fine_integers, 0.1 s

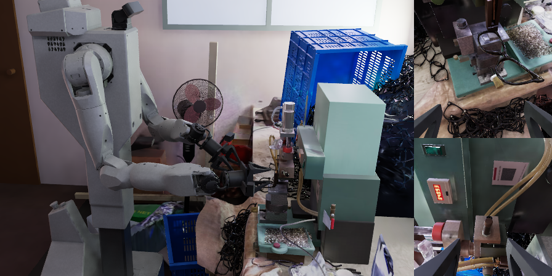R 696 -353 282, 95 30 1, 1 -1 -100, 46. L 573 -167 230, 79 -27 -55, -32 -95 -1, 84. Camera 642 -1749 927, -11 93 -34, 99 11 0
69552,-35331,28202,-13370,9703,-9911,4647,57323,-16699,22994,26044,-4405,14065,8420

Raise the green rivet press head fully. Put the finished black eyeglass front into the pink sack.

69621,-34370,27967,-13477,9616,-9766,4551,58061,-21575,22802,26122,-3795,14445,8400
